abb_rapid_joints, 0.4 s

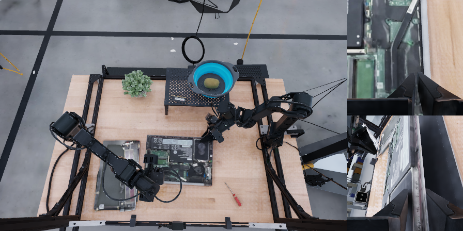R joints -20 96 19 43 -46 34, -11 -118 67, -48 79 -38, 61 -2 -79, 16. L joints -34 109 72 -33 -20 -25, -186 87 70, 10 -46 -88, -98 8 -16, 3. Camera -313 19 1049, 40 0 -92, 1 -100 0
T_ROB_R: MoveAbsJ [-19.9,96.3,19.2,43.1,-45.7,34.3], vmax, fine, tool0;
T_ROB_R: g_MoveTo 16.3;
T_ROB_L: MoveAbsJ [-34.3,109.1,71.6,-33.3,-20.4,-24.7], vmax, fine, tool0;
T_ROB_L: g_MoveTo 2.7;

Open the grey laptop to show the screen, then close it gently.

T_ROB_R: MoveAbsJ [-19.9,96.8,18.8,43.2,-45.8,34.2], vmax, fine, tool0;
T_ROB_R: g_MoveTo 0.0;
T_ROB_L: MoveAbsJ [-34.7,127.9,95.3,-43.2,-27.0,-23.9], vmax, fine, tool0;
T_ROB_L: g_MoveTo 3.6;
